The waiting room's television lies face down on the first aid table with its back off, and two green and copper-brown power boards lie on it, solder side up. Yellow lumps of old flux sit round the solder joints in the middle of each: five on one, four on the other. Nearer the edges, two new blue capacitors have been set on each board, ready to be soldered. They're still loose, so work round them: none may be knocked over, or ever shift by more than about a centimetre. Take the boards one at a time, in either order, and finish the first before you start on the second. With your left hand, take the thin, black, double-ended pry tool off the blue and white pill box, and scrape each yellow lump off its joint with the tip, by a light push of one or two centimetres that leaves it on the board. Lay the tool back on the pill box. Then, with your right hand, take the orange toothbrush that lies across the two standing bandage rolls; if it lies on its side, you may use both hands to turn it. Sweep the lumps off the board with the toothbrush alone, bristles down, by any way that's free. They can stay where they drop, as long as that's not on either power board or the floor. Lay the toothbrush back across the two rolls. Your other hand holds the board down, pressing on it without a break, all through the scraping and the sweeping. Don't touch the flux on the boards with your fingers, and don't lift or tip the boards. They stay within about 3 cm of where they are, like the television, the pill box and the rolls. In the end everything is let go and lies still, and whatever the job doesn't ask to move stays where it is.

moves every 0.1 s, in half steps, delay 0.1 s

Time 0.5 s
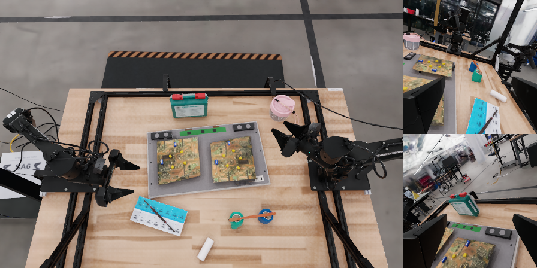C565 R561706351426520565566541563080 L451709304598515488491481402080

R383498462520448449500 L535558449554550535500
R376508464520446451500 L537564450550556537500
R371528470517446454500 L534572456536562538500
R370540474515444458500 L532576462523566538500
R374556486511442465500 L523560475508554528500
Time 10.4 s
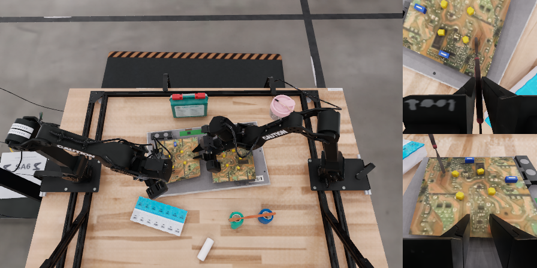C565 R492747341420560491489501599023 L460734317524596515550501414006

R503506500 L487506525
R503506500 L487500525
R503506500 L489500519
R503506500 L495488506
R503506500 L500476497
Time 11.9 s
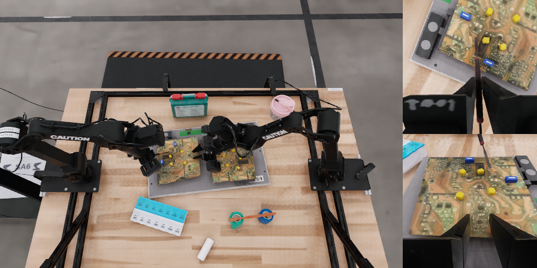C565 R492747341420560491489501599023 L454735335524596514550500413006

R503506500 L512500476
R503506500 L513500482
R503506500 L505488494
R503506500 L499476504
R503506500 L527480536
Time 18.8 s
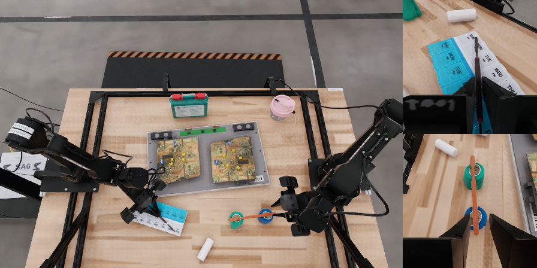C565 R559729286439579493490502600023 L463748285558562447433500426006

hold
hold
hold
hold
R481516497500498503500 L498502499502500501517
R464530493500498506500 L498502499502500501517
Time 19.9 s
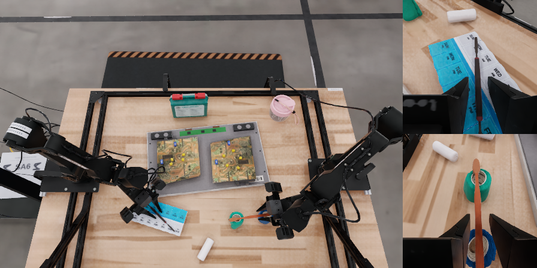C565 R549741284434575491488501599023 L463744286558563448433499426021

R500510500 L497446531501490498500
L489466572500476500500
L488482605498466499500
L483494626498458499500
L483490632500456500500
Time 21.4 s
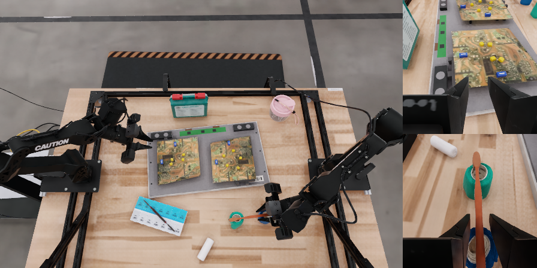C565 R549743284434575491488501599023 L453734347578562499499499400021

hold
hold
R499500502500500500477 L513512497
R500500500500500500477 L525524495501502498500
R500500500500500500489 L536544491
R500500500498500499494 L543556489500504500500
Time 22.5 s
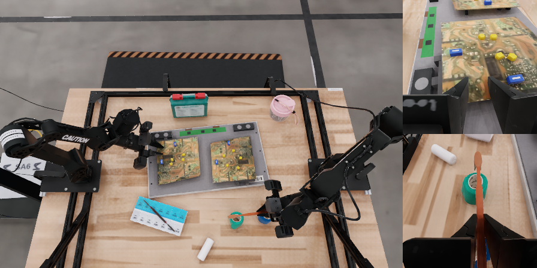C565 R546736287435576492489502599007 L462747346580559497495501400022

R415500583502512494494 L494512498
R405506595504514493494 L494508498
R405504595501514493494 L494510498
R405504595501514493494 L494510498
R403504596501514493494 L494508498
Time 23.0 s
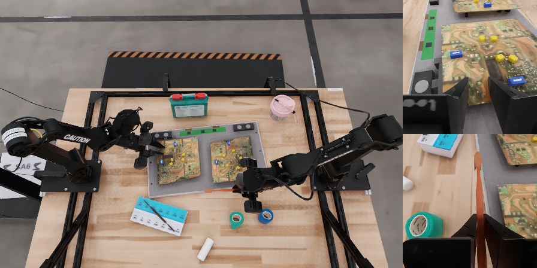C565 R523737309440580499502502600007 L462747346581559497495502400022

R406504593502514491494 L494508498
R409504590501512493494 L494510498
R431502567500510494494 L494510498
R453504547500506494494 L494508498
R478502520 L494508498
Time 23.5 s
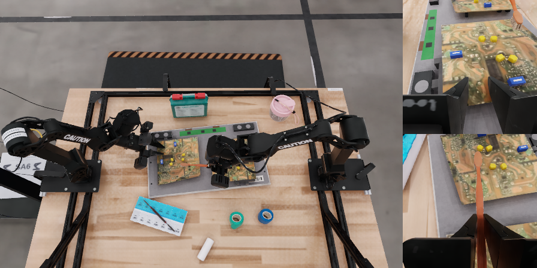C565 R504739328445584506511501599007 L462747346581559497495502400022

R492500506 L494510498
L494510498
L493510499
L494508498
L494508498
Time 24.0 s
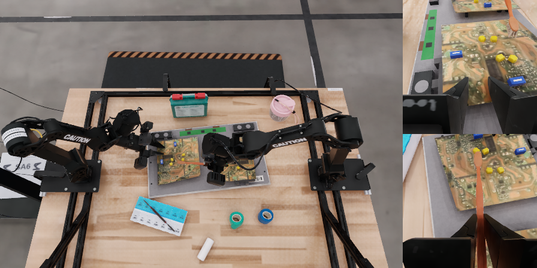C565 R503739329446584505511501599007 L462747346581559497495501400022

L494510498
L493510499
L493510499
L494508498
L494510498
L494510498
L494510498
L494508498
L494510498
L493510499
L493508499
L494508498
R501506498 L494510498
R503512500 L494510498
R503520500 L494510498
R500524500 L494510498
R499516510 L493508499
R503508521 L493508499
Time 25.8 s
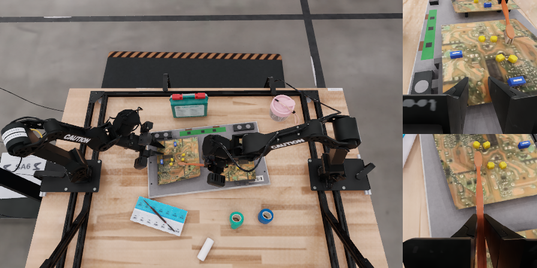C565 R504743329446584505511501599007 L462747346581559497495502400022

R507502545 L494508498
R507500563 L494510498
R508498572 L494508498
R506498570502500501494 L494510498
R506500570 L494510498
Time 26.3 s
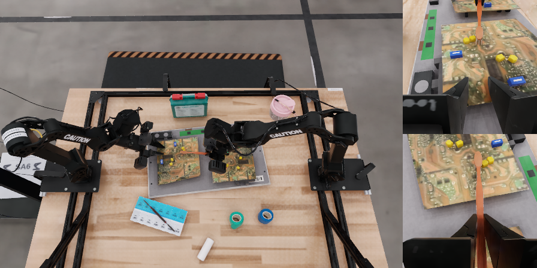C565 R505743344446584505512501599007 L462747346581559497495501400022

R506500570 L494510498
R506500570503500500494 L493508499
R506498570 L493508499
R506478549 L494508498
R505458528 L494512498
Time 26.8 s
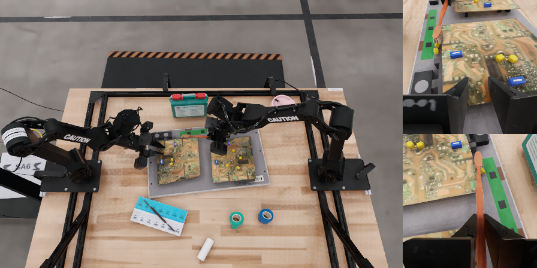C565 R507742360446584506512500599007 L462747346581559497495501400022

R485468487500492500494 L494512498
R467488459500486500494 L494510498
R442498426500478500494 L494508498
R430500410500474500494 L493508499
R444506424502480501494 L493508499
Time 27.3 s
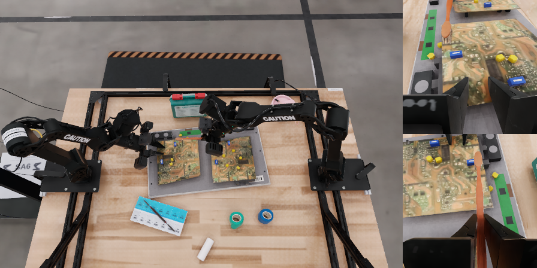C565 R496738349445584498499501600007 L462747346581559497495502400022

R465512452500490500494 L494508498
R486522483 L494510498
R494528495 L494510498
R501522490 L494510498
R503508481 L494510498
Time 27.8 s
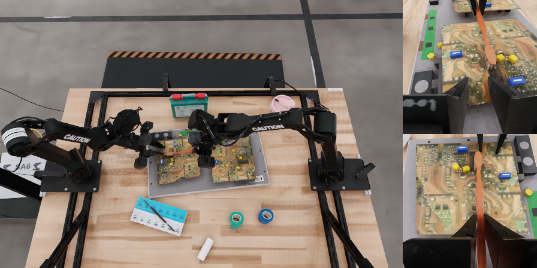C565 R492743342446584496494501600007 L462747346581559497495501400022

R505500457 L493508499
R506500440 L493508499
R507502433 L494508498
R506500434 L494510498
R506498434499502502494 L493512496
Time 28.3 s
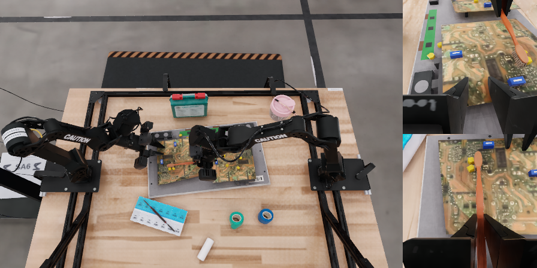C565 R493743328446584496493500600007 L462747346581559497495501400022

R507500433 L494510498
R507500435 L493510499
R506498434 L493508499
R506478453 L494510498
R505458473 L494510498
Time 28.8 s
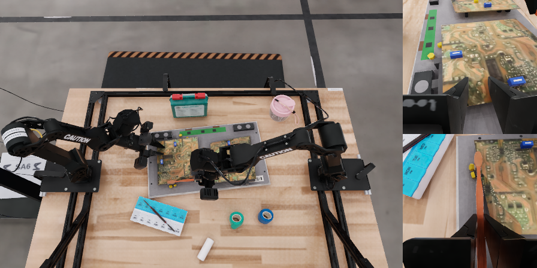C565 R495743312446584496494500600007 L462747346581559497495501400022

R502466491 L494510498
R500488497 L494508498
L494508498
L493508499
L493510499
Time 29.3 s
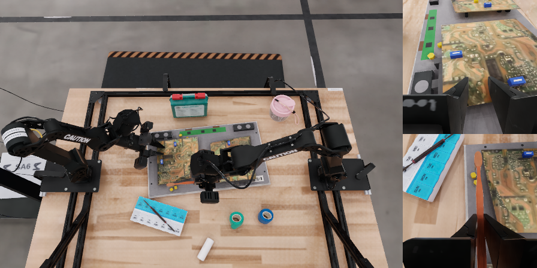C565 R495738311446584496494500600007 L462747346581559497495501400022

L494510498
L494510498
L494508498
L494510498
L494510498
L494510498
L493508499
L493508499
R507488498497500500493 L494486498
R512476495 L493466496
R545484475499498502493 L493454481500506503500
R574500458 L494448466501514498500
R604512438500496503493 L485468422500530500500
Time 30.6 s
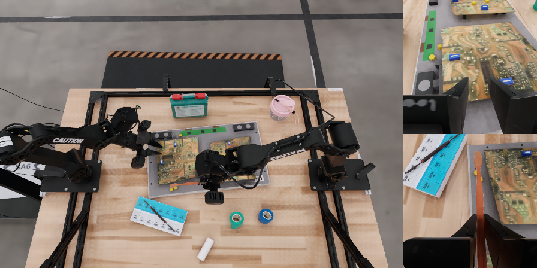C565 R503735307445583495493501600008 L460740342578562494492500400022

R618510434 L479482388500544500500
R624508429497498503493 L474490366500552500500
R624506429497498503493 L472490362500554500500
R619506433497496503493 L471490363500554500500
R612506435 L471488366500554500500
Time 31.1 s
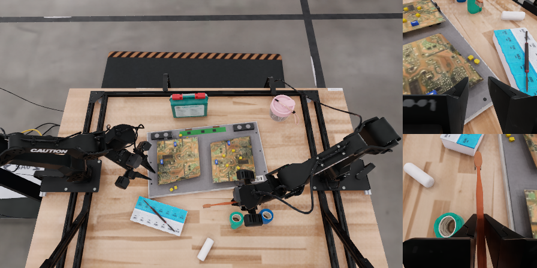C565 R533737290443582493490501599008 L455736311569562461450501413022

R577520458497498503493 L478490398499540502500
R545532475 L485492430500528500500
R516534493 L494496469500512500500
R505530497 L498500490
R499518502
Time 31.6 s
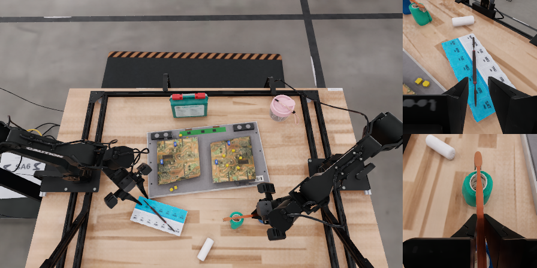C565 R544743284441580492489502599008 L452735295558562448433501426022

R500506500
hold
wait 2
R500500500500500500515 L518512481
R500500500500500500515 L537524466
R500500500500500500513 L551534454
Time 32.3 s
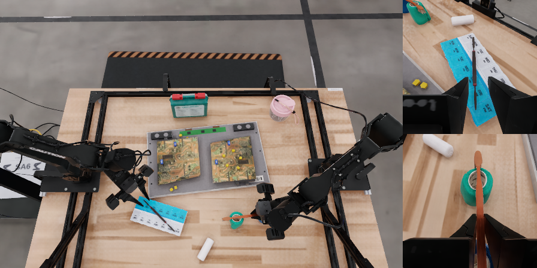C565 R544744284441580492490502599020 L455738292558562448433500426022

L557542451
R500480500 L537544468
R500462500 L513542487
R504450514500502503500 L500526500
R505450528500506506500 L500508500
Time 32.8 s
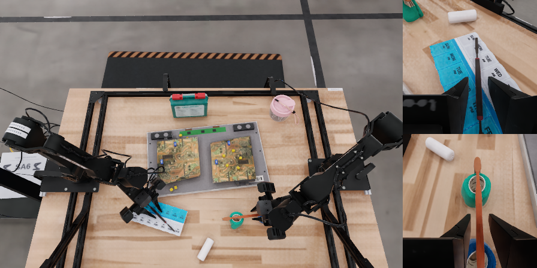C565 R544738285441580492490502599021 L463747286559562448433500426022

R513472563501512511500
R517490592501516517500
R524506617502520520500
R525502623499522523500
R525504623502522523500
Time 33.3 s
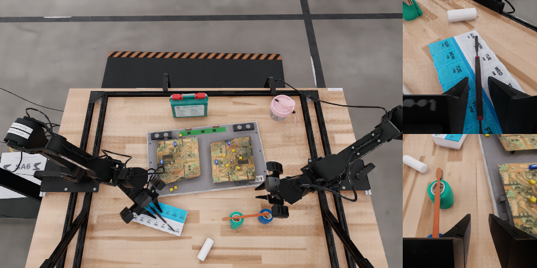C565 R548734308429571503505501600021 L463747286558562448433500426022

R523504616503520521500
R518502588501514517500
R514500558501510511500
R506500524500504506500
R501500508
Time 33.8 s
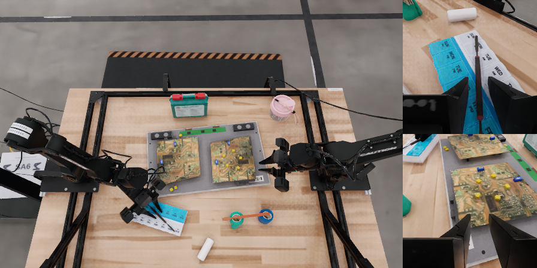C565 R552735327422562511516501599021 L463748286558562448433500426022

hold
hold
hold
R488512505 L500500500500498500478
R477526512 L501498498498498499478
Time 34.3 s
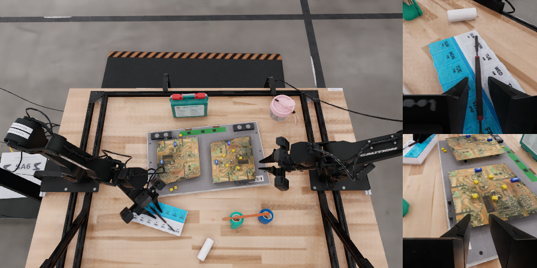C565 R552735327422561512516502599021 L463747286559562448433501426012

R466544519 L500500500498500499489
R458552522 L500500500500500500495
R472550515 L499478502499500502495
R489544504 L500454500500500500495
R500534500 L519450518502492504495
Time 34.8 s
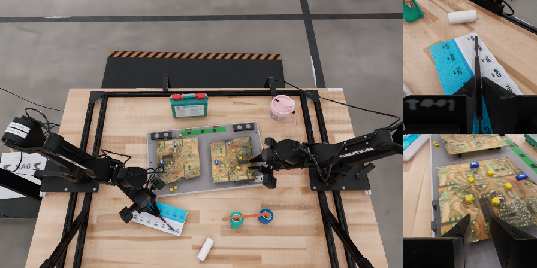C565 R545746330422561511515502599021 L462743286559562448434500425006

R500522500 L534460534502484510495
R503514500 L564470567506468521495
R506510500 L583476588509458526495
R506508500 L597478602511450530495
R506510500 L599478604510450532495
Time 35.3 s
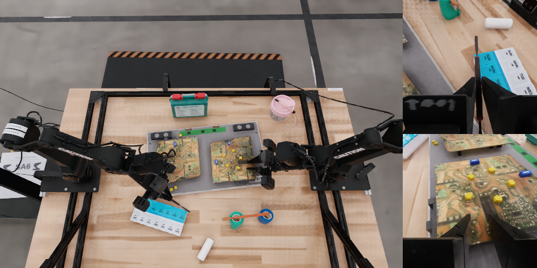C565 R544747331420559511516502599022 L478736303558575469457495410006

R506508500 L599476604510450532495
R507510501 L597476605510450532495
R506508500 L595478601510450532495
R506508500 L592478598511452530495
R506508500 L569482576508462522495
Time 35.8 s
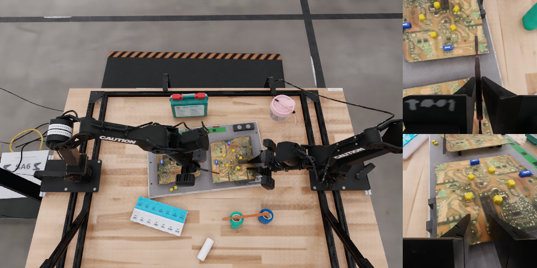C565 R544747331420559511516502599022 L502731328540591498500498400006

R506508500 L549488554506474515495
R506508500 L525496526502488507495
R506508500 L510498506
R506508500
R506508500
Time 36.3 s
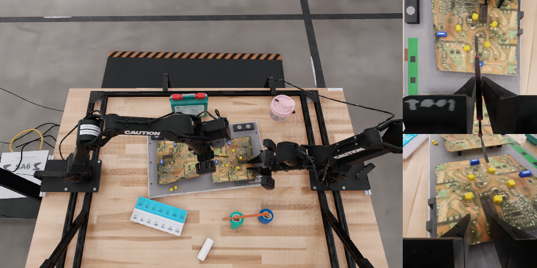C565 R544747331420559511516502599022 L508729335534594505512501401006

R506508500
R506508500
R506508500
R506508500
R506508500
R506508500
R506508500
R506508500
R506508500
R506508500
R506508500
R506508500
R506508500
R506508500
R506508500 L495518493
R506508500 L492534488
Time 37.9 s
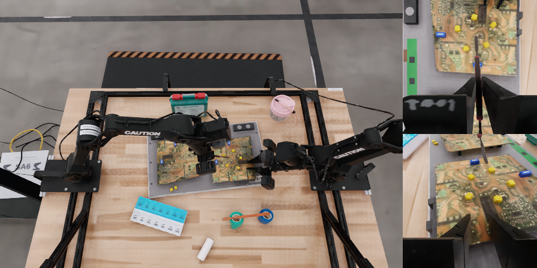C565 R544747331420559511516502599022 L508730335534594505511501401006

R506508500 L493538489
R506508500 L498526493
R506508500 L502512486
R506508500 L501506474
R506508500 L500500472
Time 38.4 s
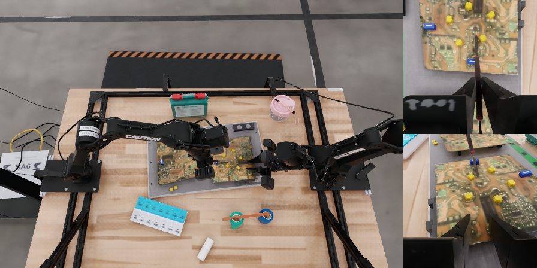C565 R544747331420559511516502599022 L507736330534594504511500401006

R506508500 L500500479
R506508500 L500490494
R506508500 L499476504
R506508500 L531478513
R506508500 L561490517
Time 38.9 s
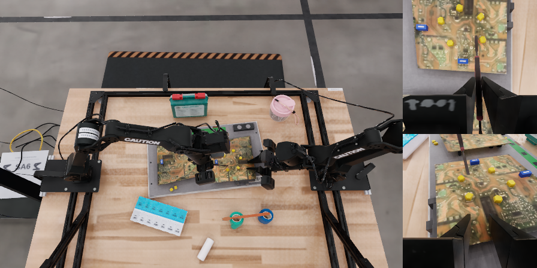C565 R544747331420559511516502599022 L509733329534594505512501401006

R506508500 L552502515
R506508500 L529508509
R506508500 L512516502
R506508500 L504518495
R506508500 L500514484
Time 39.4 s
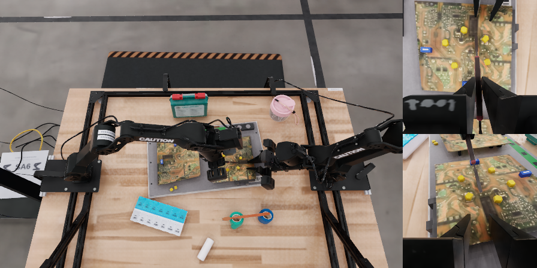C565 R544747331420559511516502599022 L517735331534594505512501401006

R506508500 L501506474
R506508500 L502500473
R506508500 L502500478
R506508500 L500488494
R506508500 L499476504
